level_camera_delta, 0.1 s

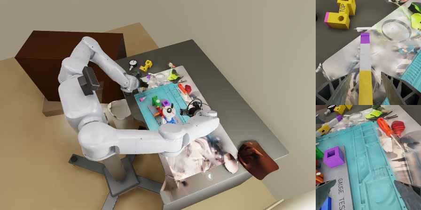R 181 1033 690, -31 65 70, 95 23 21, 81. L -109 1074 941, 27 72 64, 92 -2 -38, 42. Camera 1118, 0 82 57, 100 0 0

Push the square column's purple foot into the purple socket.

R500500500500500500501 L505517515500500501498
